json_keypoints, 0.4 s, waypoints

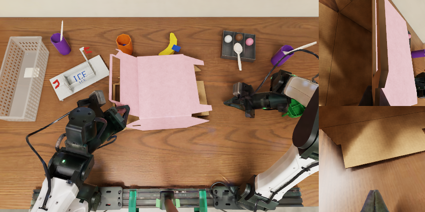R 326 -225 53, 13 80 -58, 98 -18 -3, 0. L 266 131 168, 72 -49 -49, 9 -64 76, 3. Camera 61 33 788, 33 -1 -94, 0 -100 1
{"right": {"points": [310.5, -321.5, 122.6, 316.2, -223.3, 53.0, 335.8, -227.0, 52.3]}, "left": {"points": [179.6, 189.8, 227.8, 266.8, 123.8, 177.1, 264.8, 138.2, 159.9]}}

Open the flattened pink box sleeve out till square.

{"right": {"points": [299.1, -309.9, 155.5, 310.3, -209.0, 90.8, 329.8, -213.3, 90.6]}, "left": {"points": [175.3, 206.3, 216.7, 255.6, 132.3, 165.9, 256.0, 145.7, 151.1]}}
